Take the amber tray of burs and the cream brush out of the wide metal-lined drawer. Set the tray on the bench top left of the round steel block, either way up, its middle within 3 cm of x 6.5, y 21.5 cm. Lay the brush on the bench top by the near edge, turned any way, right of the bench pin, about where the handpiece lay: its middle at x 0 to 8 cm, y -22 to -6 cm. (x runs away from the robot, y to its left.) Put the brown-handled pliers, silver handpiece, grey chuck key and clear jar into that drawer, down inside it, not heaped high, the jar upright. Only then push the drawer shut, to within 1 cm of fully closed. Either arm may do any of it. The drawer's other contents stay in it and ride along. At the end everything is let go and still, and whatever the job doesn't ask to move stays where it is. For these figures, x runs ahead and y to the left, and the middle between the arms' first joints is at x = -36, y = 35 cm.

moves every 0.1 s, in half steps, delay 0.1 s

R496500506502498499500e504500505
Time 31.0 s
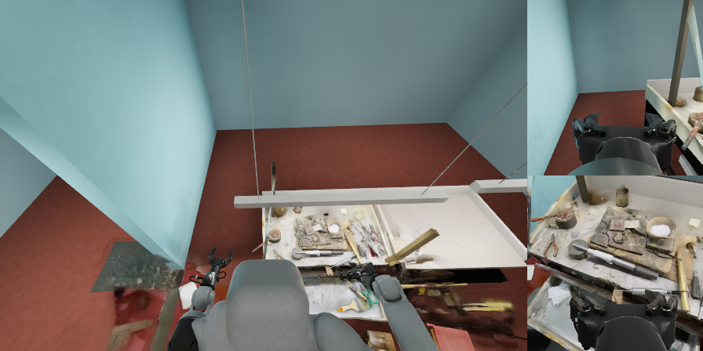C549 R593785334476582552592502540090e610698208 L433785366519526595598499481090e408765206

R486500520505490496500e513502517
R470500539508476493500e525506538
R448502559512464491500e538508560
R427500573515454488500e546510581
R404502580518442485500e549510601
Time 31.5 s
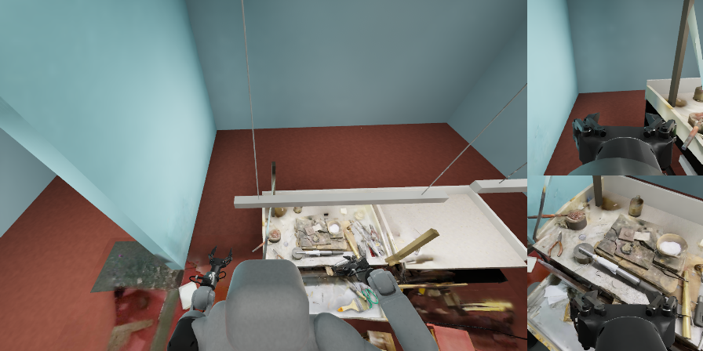C549 R585785344470580553580491559090e616699219 L433785366519526595598499481090e408765206

R381502582520432484500e548510621
R361506573521424483500e544508637
R343508560523414481500e536506651
R335516538521406477500e524502664
R332522519520402475500e511498674
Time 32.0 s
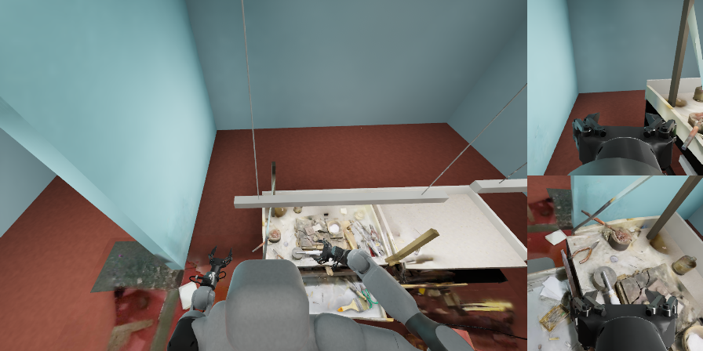C549 R555786359452577543529468590090e624700246 L433785366519526595598499481090e408765206

R337532498520398473500e493494678
R350542476517394472500e476490678
R378544467517394466500e460480674
R402544467519396465500e443478665
R424548465518398463500e431476655
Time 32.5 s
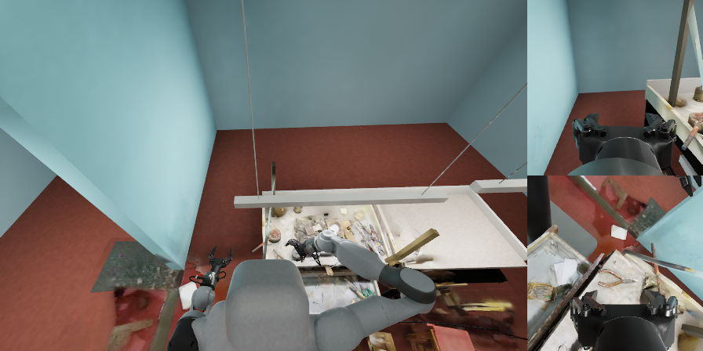C549 R520797353452587506432459561090e618698290 L433785366519526595598499481090e408765206

R451548472517404461500e421474640
R468542484517410459500e415474625
R484536498515420462500e413476608
R490526508514428465500e415476591
R499520515513438467500e423478572
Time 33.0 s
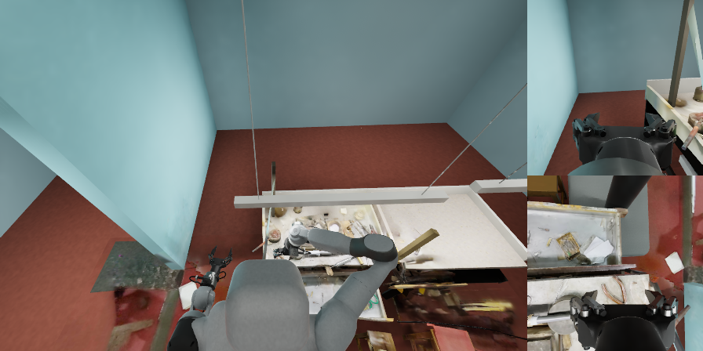C549 R516807350486599495402485490090e601692318 L433785366519526595598499481090e408765206

R496512519512450474500e433482555
R498508518510464481500e450486538
R501502513506480489500e470490522
R501500504502492495500e486496509
hold
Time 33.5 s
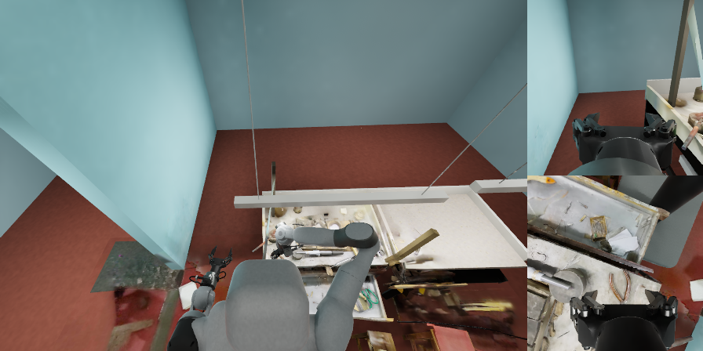C549 R515809353500600500407500463090e590689328 L433785366519526595598499481090e408765206

hold
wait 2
R499512503500498500479
R499522503500496500479
R497528497499496498485
R497530497497496499500e478498515
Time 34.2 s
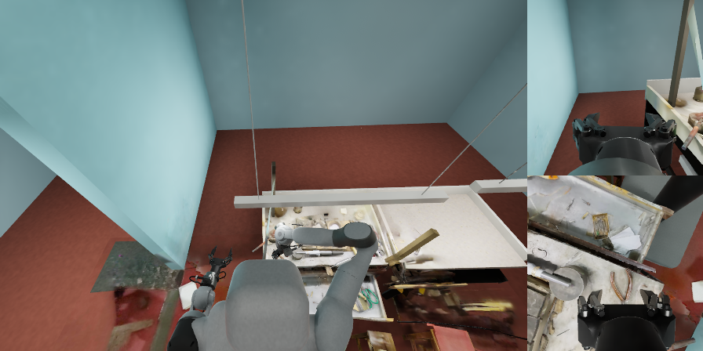C549 R516812354501600500408501461070e588690329 L433785366519526595598499481090e408765206

R495532498e476494516
R501530502502498499500
R500528500
R499528496
R499524496e481494512
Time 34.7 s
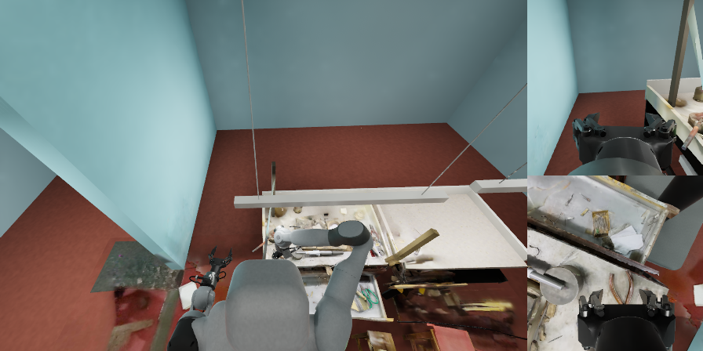C549 R515819354502600501409502459070e584691331 L433785366519526595598499481090e408765206

R499520496e479488512
R503512501
R499508503
R498504501500500500460
R497502499498500501460e487486505
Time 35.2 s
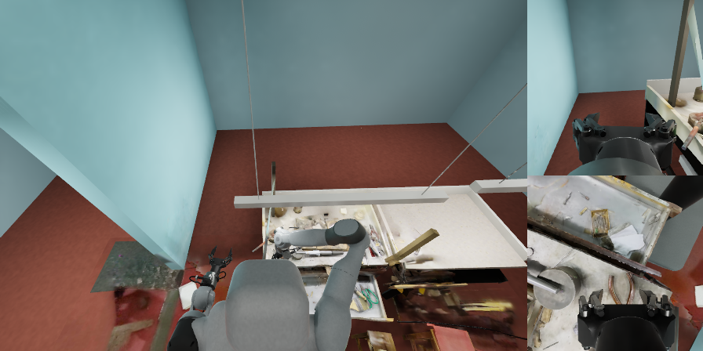C549 R515822354502600500409502459060e582690333 L433785366519526595598499481090e408765206

R499502498498500501460e485480506
R500500500500500500460
R500488500500500500460
R500478500500500500460
R498454501
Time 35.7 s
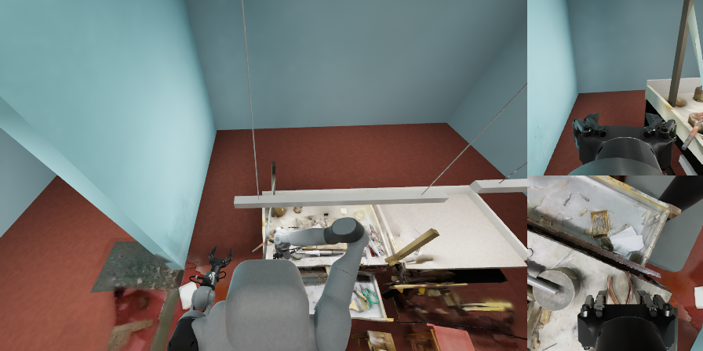C549 R515821353502600499409501459050e580687333 L433785366519526595598499481090e408765206

R498438501e498438488
R498434490503506501490e501432485
R501440476503510501490
R500458472503508501490
R502472482503508501490
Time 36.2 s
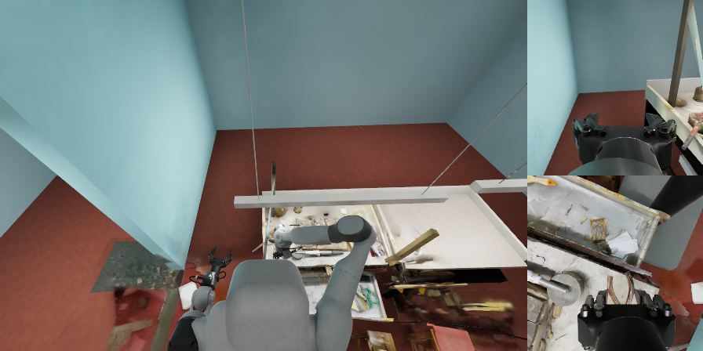C549 R515807349501600501407501463050e582677330 L433785366519526595598499481090e408765206

R501486491
R501496497
hold
hold
hold
R512506493e507500495
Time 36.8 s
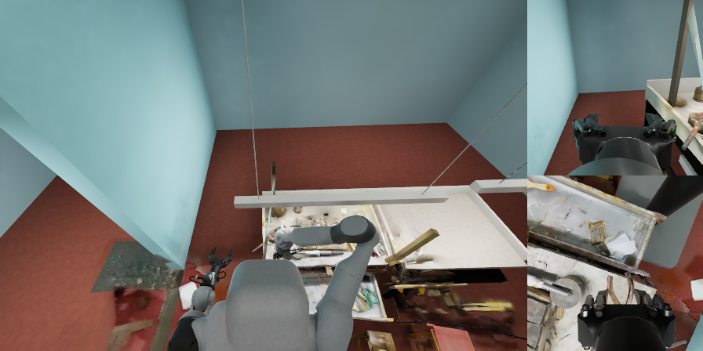C549 R515806348501600501406502465050e586676327 L433785366519526595598499481090e408765206

R540520470499506498490e536516482
R574540437500510496490e570538460
R596554399499516498490e599556434
R597554367498520501490e613562410
R582542351499522503490e612564391
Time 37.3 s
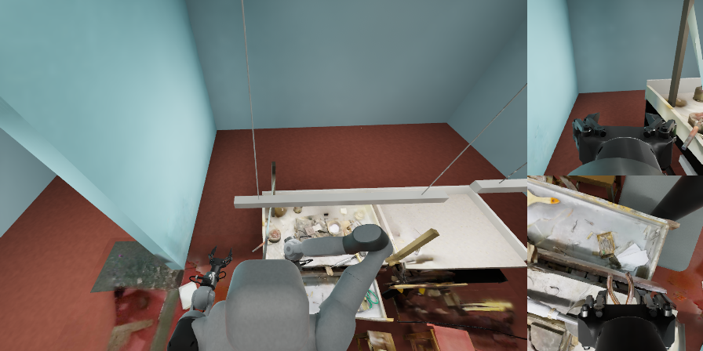C549 R532814333504600504404505474050e599684317 L433785366519526595598499481090e408765206

R557526347498524505490e600560382
R532510361498524507490e582550383
R516500391498520507490e558536401
R504496428498514505490e534520433
R500498468499506503490e514508469
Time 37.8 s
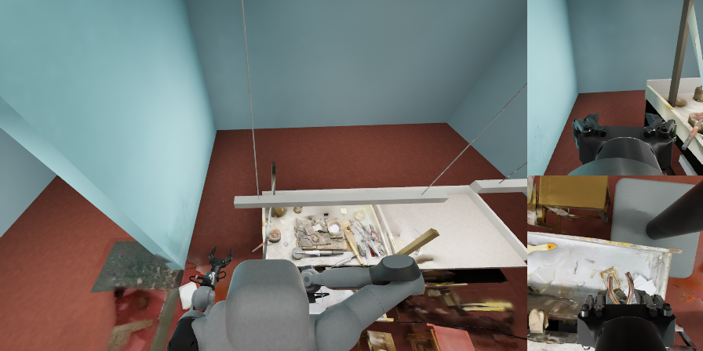C549 R541817305501600505401502490050e617695295 L433785366519526595598499481090e408765206

R498500490
hold
hold
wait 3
R503514501499504503490e500504500
R515554505497514503490e497516508
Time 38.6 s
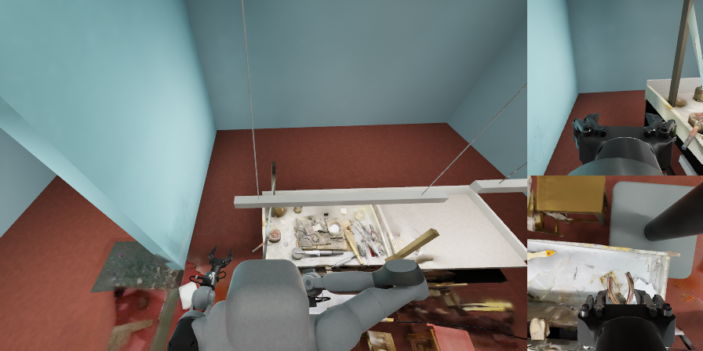C549 R540818304499600504400500491050e618697293 L433785366519526595598499481090e408765206

R539604507496524501490e491534521
R562648500496528500490e485550529
R585672487497526497490e484564530
R601676474500522496490e481572524
R602658463504514494490e482570515
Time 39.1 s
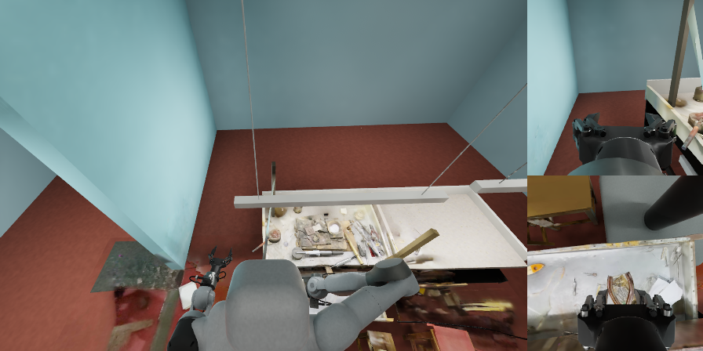C549 R551847306498600505401497512050e616706297 L433785366519526595598499481090e408765206

R589624457504506494490e486560508
R559578464e491540504
R526534479e494518502
R505508496
hold
